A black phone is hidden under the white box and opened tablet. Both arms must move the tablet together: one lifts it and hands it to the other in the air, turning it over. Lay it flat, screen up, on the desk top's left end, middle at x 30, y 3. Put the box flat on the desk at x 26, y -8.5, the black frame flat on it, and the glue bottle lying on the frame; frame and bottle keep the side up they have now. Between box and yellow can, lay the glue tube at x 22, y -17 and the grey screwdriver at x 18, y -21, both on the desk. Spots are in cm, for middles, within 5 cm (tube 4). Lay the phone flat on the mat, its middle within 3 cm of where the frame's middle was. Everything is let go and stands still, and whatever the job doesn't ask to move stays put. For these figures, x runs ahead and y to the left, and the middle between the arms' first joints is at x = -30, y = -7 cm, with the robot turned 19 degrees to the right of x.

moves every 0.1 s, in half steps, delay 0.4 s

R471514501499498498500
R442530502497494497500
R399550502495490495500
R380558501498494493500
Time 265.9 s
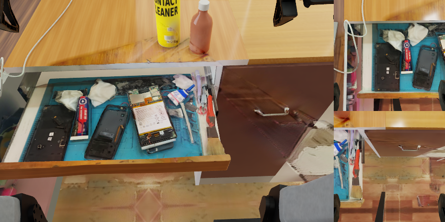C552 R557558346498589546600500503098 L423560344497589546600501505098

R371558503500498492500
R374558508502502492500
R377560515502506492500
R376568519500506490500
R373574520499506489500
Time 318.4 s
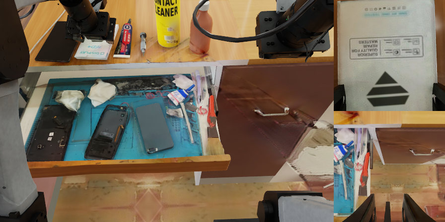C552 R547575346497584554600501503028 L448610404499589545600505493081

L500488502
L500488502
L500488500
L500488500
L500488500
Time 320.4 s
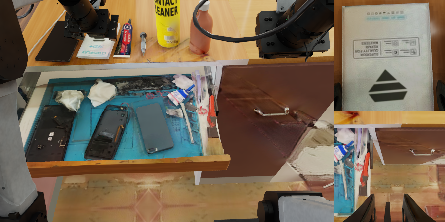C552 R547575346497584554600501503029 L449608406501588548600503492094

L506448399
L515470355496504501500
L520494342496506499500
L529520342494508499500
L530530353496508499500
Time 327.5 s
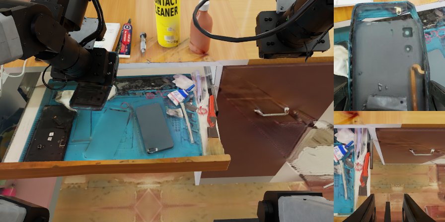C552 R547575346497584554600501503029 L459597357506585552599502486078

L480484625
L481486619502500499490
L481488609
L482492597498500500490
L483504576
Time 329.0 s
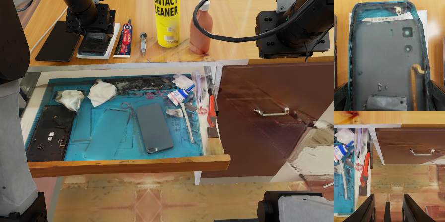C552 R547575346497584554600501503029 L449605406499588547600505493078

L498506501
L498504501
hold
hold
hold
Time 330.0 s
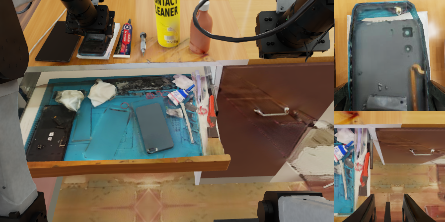C552 R547575346497584554600501503029 L449606407501588548600504492078

L499438487
L514428450502504500500
L528424410502510499500
L554436398505524497500
L581438413512538495500
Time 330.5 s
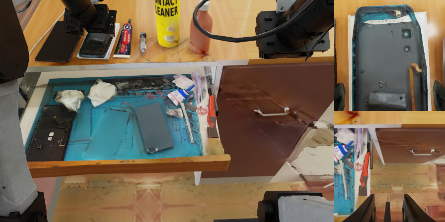C552 R547575346497584554600501503029 L449605407501588548600504491088

L600452438516548492500
L603474449517552490500
L601480451517552490500
L598472454521552489500
L602462455524552487500
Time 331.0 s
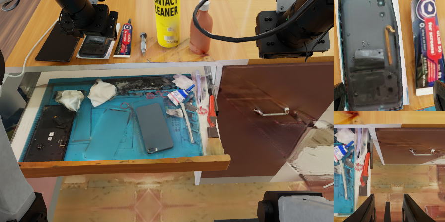C552 R547575346497584554600501503029 L455598392507588547598502481088

L604456456524552485500
L604458456524554485500
L602464453522554487500
L603474451522554487500
L603482449522554487500
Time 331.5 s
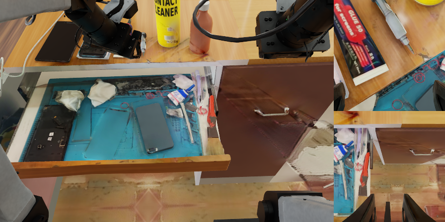C552 R547575346497584554600501503029 L473602381526586545588499452088

L587510456520546486500
L573534464518538486500
L546544482517524490500
L532544497515514491500
L524534510515510491500
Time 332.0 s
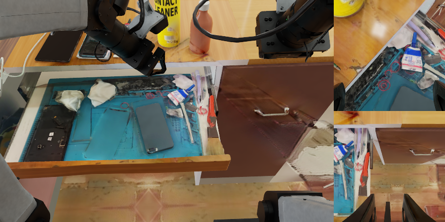C552 R547575346497584554600501503029 L491605371544581539568498427088

L522526510510506492500
L519506507510506494500
L517492506508504494500
L516486502508504494500
L515488499503504495500
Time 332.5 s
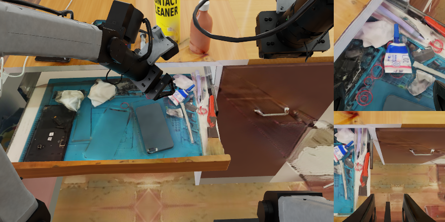C552 R547575346497584554600501503029 L496617367550578536559499420088

L514490495501504496500
L514490495501504496500
L511490497
L509490498
L504492499
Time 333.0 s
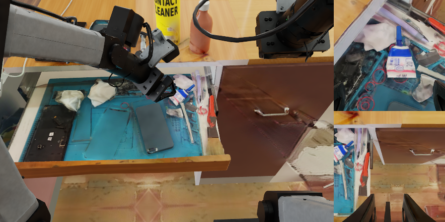C552 R547575346497584554600501503029 L497619368552577538559501419088

L502492500
L501492502
L501492502
L501492502
L501492502
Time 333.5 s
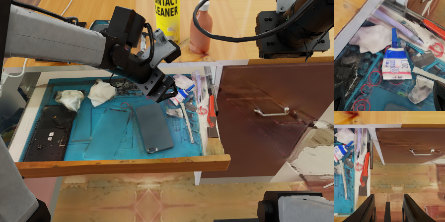C552 R547575346497584554600501503029 L499618368553576537558500418088

L501492502
L500492502
L500492502
L500494502
L500494502
L513510507502500500475
L526528511502500500475
L534546513502500500487
L534562514
L523568516497494503500
L515560516497492503500
L508544516499492504500
L501542513499494504500
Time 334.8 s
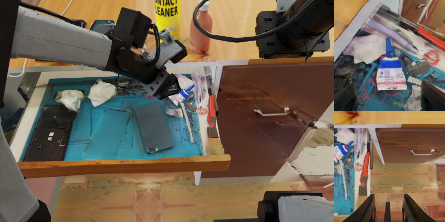C552 R547575346497584554600501503029 L503619368556574538555501417063

L498542510499494504500
L496546507497494505500
L495550505497496505500
L494556501494496507500
L492556500494496507500
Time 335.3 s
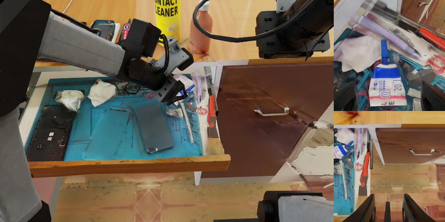C552 R547575346497584554600501503029 L507625369556574538556501417063

L490554498494496507500
L491548496494496507500
L489544493494496507500
L487544493492496506500
L488546491492496506500
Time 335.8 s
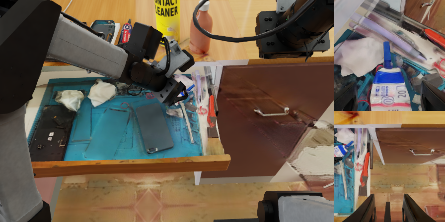C552 R547575346497584554600501503029 L508627371556573539556501417063

L486546490492496508500
L486542490492496508500
L489526493495498505500
L495510497
hold
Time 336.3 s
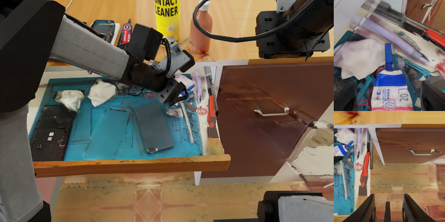C552 R547575346497584554600501503029 L508629371556573540556502417063

hold
hold
hold
L500498502500500500460
L500498502500500500460
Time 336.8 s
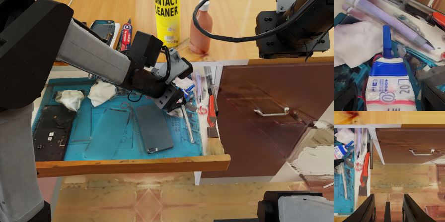C552 R547575346497584554600501503029 L506633370553576538557501418063

L500498500500500500460
L502498500500500500462
L502498500500500500462
L500498500500500500462
hold
hold
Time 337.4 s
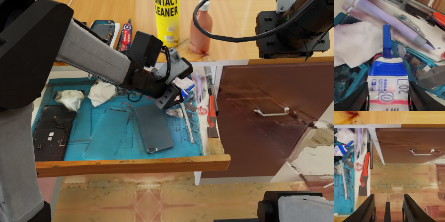C552 R547575346497584554600501503029 L506633370553576538557501418039

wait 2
L500472500
L498444500
L488404489
L480362481
L475336477507500498490
L469334474505500497490
L450352477502494499490
L435372480498490501490
L415406504495476503490
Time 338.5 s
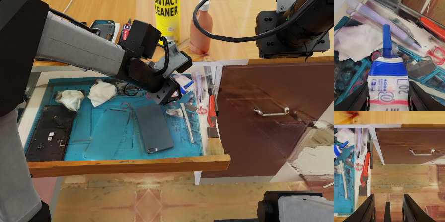C552 R547575346497584554600501503029 L505623367553577537557500418039

L405428528495466503490
L401458550497458503490
L400476562500452502490
L404480571501450502490
L407484578502450500490
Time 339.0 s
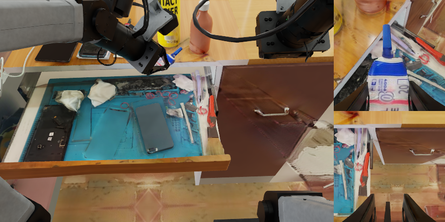C552 R547575346497584554600501503029 L495597367550575544564502423039

L407486586504448501490
L405488586504448501490
L405486584504448501490
L407482584506450501490
L412480579506452501490
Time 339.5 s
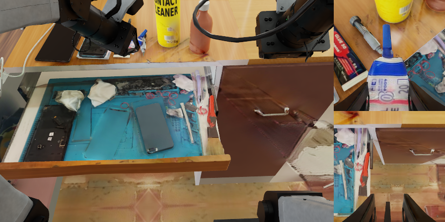C552 R547575346497584554600501503029 L476594379534577555584502446039

L419484571506456501490
L430498559504460501490
L436510550503466503490
L455526534503476503490
L471530526506484501490
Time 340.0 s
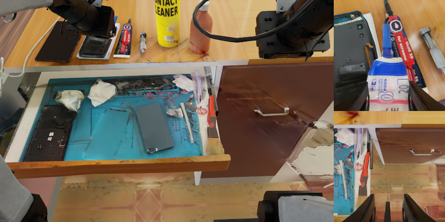C552 R547575346497584554600501503029 L459594394515577562596503474039

L483524520508490500490
L488524516506494499490
L488518514506496501490
L489508512506496501490
L489502510506496501490
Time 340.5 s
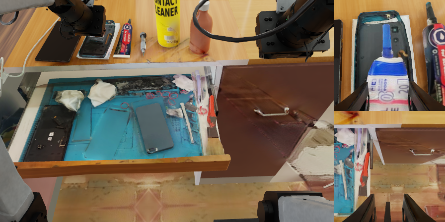C552 R547575346497584554600501503029 L450599401504577563599503489039

L489500510506496501490
L489500510504496501490
L488500507
L490500506
L493502504
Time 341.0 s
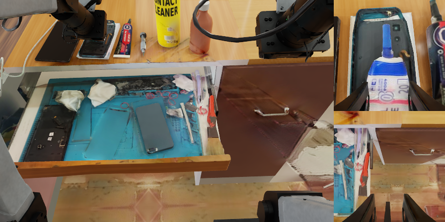C552 R547575346497584554600501503029 L450602401504577564599503490039

L497504503
L500504500
hold
hold
hold
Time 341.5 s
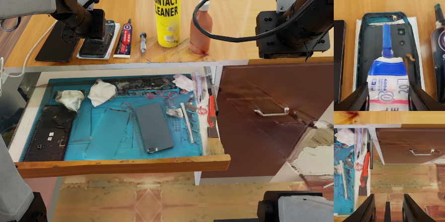C552 R547575346497584554600501503029 L449601402503575566600504491039

hold
L500498500500500500518
L500498500500500500518
L500486500500500500516
L500476498
L499456494
L499436487
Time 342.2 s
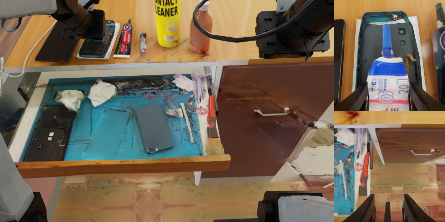C552 R547575346497584554600501503029 L449602402503576565600504492047

L513420448500498500500
L526414403498494500500
L558428366490486498500
L590456351481480495500
L607490351470472495500
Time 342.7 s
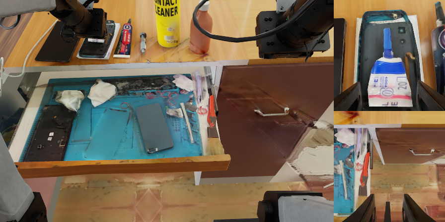C552 R547575346497584554600501503029 L449600402502577564600504492055

L599520347462466495500
L586526342459458498500
L576516342461456499500
L571520346466454498500
L570526359467454498500
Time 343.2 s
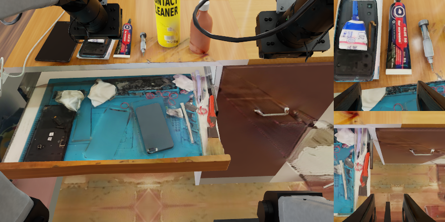C552 R547575346497584554600501503029 L465590380501581559600501498055

L545560394475460500500
L523592425481468503500
L496604458488476505500
L489600479495484505500
L497570497502492500500
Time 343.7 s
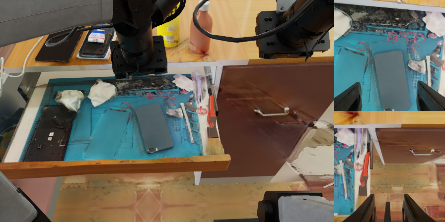C552 R547575346497584554600501503029 L487598353495592538599499516055

L503548505
L505522505
L501508502
hold
L493500494499500506500
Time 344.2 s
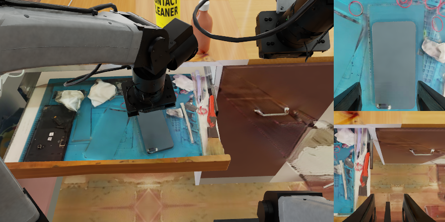C552 R547575346497584554600501503029 L487617345489595530596502527055

L490502489496500507500
L490502489496500507500
L490502491496500507500
L492500492496500507500
L496500493
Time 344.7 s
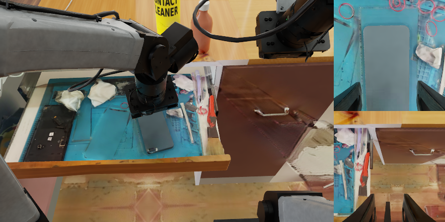C552 R547575346497584554600501503029 L489619347492594533596499528055

L499498496
L502494500
L503494503
L505494505
L505494505
L503496503
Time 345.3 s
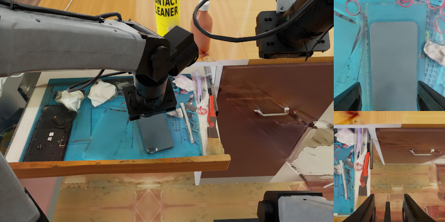C552 R547575346497584554600501503029 L487620345488594531596503528055

hold
hold
hold
L510520494500502498533
L517540488502504499533
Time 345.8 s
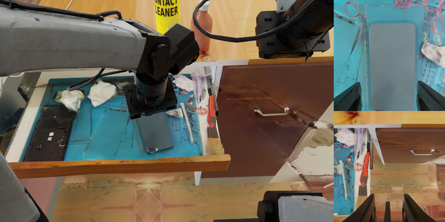C552 R547575346497584554600501503029 L487619346488594531596502528055

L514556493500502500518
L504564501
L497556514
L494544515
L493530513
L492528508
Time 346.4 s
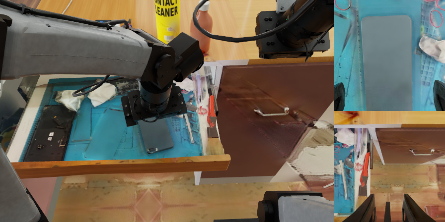C552 R547575346497584554600501503029 L490623344489594531596503526088

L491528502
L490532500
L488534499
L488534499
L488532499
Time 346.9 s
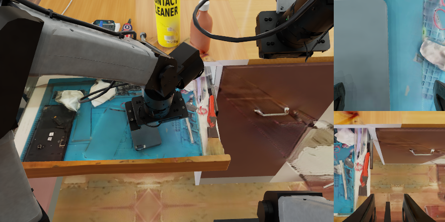C552 R547575346497584554600501503029 L491629346490594532596501527088

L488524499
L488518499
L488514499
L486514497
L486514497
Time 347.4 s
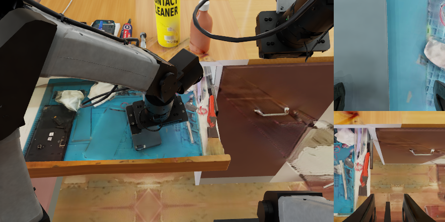C552 R547575346497584554600501503029 L491632346489594532596501527088

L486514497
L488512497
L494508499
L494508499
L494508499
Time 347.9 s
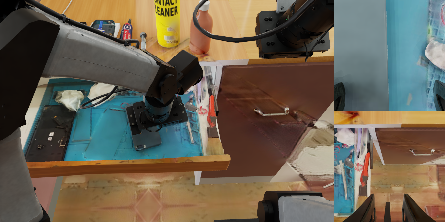C552 R547575346497584554600501503029 L490633346490594532596501527088

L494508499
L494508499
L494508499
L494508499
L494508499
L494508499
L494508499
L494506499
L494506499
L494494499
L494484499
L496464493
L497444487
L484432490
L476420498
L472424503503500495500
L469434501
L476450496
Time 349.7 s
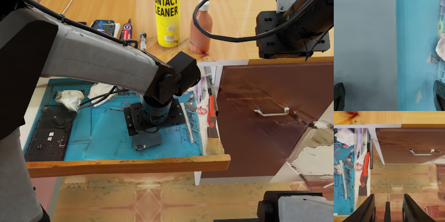C552 R547575346497584554600501503029 L488633345487595530596504527088

L483458492
L494466492
L500472492
L504478493
L506478493499500494500
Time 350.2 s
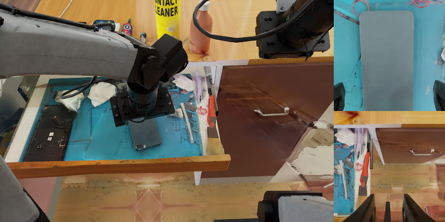C552 R547575346497584554600501503029 L482624346487594531596504528088

L506478493501500494500
L505480495501500494500
L507486498
L506494499
L506498501
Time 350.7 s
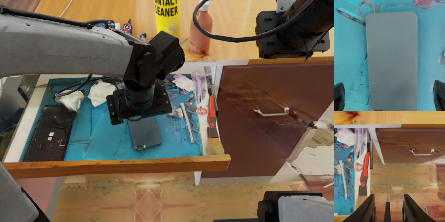C552 R547575346497584554600501503029 L481622345487594530596504527088

L506498501
L505498503
L505498505
L503498505
L501498502
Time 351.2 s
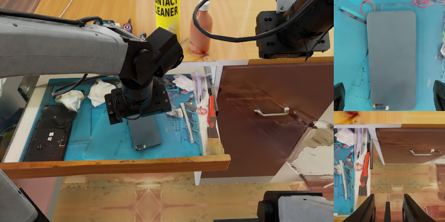C552 R547575346497584554600501503029 L481620344489595530596503527088

L502500500
hold
L500520508
L499538514
L500554518
L496566516
L491566510
L492556508
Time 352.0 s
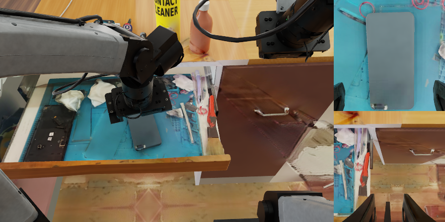C552 R547575346497584554600501503029 L482620345489594531596502527088

L495540505
L493536502
L492536498
L489542495
L489544493495502503500
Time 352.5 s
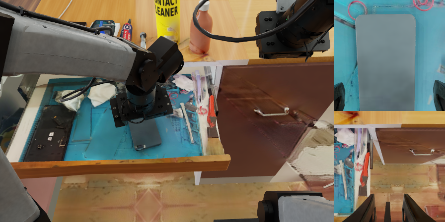C552 R547575346497584554600501503029 L482628348489594531596501528088

L489544493495502503500
L489540495
L489534495
L489528493
L489524493497502505500
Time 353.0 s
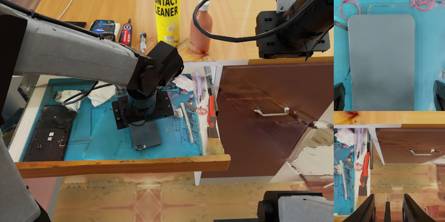C552 R547575346497584554600501503029 L483631349490594532596500528088

L488524491495502505500
L488524491495502505500
L488524491495502505500
L488520491495502505500
L491512496
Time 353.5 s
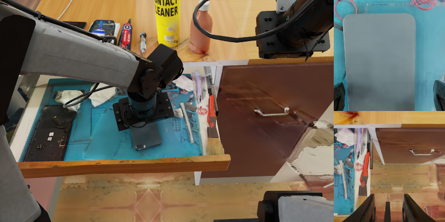C552 R547575346497584554600501503029 L483633349491594533596500528088

L496504499
hold
hold
hold
hold
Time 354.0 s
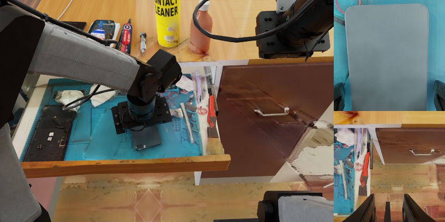C552 R547575346497584554600501503029 L481635348489595530596503527088

L500500498500500500460
L500500500500500500460
L500500500500500500460
L499500498500500500460
L499500498500500500460
L499500498500500500460
